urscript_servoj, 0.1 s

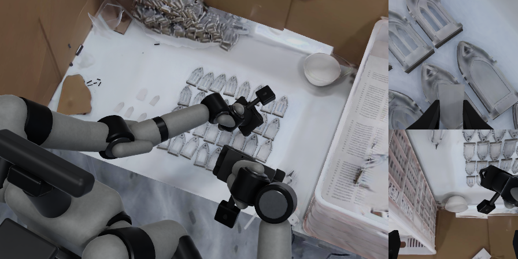R joints 51 78 112 -141 17 -67 -88, 275 -259 331, 56 -3 -83, 3 100 -1, 89. L joints -21 -28 -21 -48 -8 41 -1, 580 -170 36, 54 -37 -76, -56 -83 0, 18. Camera -187 -363 1270, 45 24 -86, 47 -88 0
servoj([0.8860, 1.3612, 1.9529, -2.4631, 0.2976, -1.1780, -1.5272]) # right
rq_move(3) # right
servoj([-0.3748, -0.4870, -0.3683, -0.8405, -0.1316, 0.7186, -0.0222]) # left
rq_move(205) # left

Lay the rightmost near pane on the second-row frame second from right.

servoj([-0.3761, -0.4865, -0.3684, -0.8447, -0.1305, 0.7148, -0.0239]) # left
rq_move(168) # left
